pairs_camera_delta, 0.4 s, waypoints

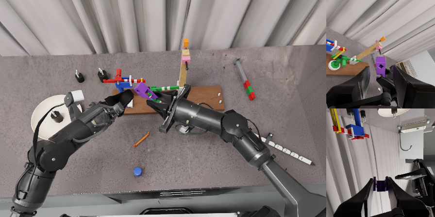R -27 -24 639, -89 -33 32, -45 75 -49, 24. L -96 -25 594, 61 -56 56, 58 -17 -80, 40. Camera 852, 0 -45 -89

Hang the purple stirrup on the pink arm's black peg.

R: position x=+1 y=-1 z=+0 rotation rx=+0.0 ry=+0.0 rz=+0.2 grip=-24 | L: position x=+8 y=-8 z=+7 rotation rx=+0.1 ry=+0.1 rz=-0.1 grip=-1
